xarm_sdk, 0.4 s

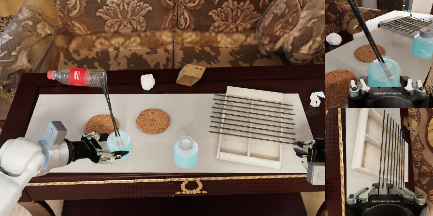R 635 -350 72, 79 17 -59, 61 -5 79, 16. L 673 143 34, 51 -70 -50, -81 -58 0, 68. Camera 8 -3 886, 69 2 -72, 1 -100 -2
right.set_servo_cartesian([634.7, -350.0, 71.7, 126.8, -8.1, 95.9])
right.set_gripper_position(128)
left.set_servo_cartesian([673.1, 143.5, 34.2, -179.5, -60.2, -54.7])
left.set_gripper_position(561)

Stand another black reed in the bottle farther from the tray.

right.set_servo_cartesian([635.0, -366.2, 64.2, 127.8, -10.2, 93.5])
right.set_gripper_position(134)
left.set_servo_cartesian([673.1, 143.5, 34.2, -179.6, -60.1, -54.5])
left.set_gripper_position(477)
